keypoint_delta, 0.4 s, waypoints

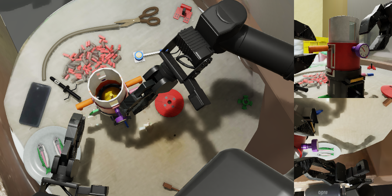R -51 822 147, -64 59 -50, -55 -80 -24, 46. L -189 846 129, 20 3 98, 1 100 -3, 30. Camera 1005, 0 98 22, 100 0 0

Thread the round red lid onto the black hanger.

R528530499475511498447383517 L501474488474520500448515508
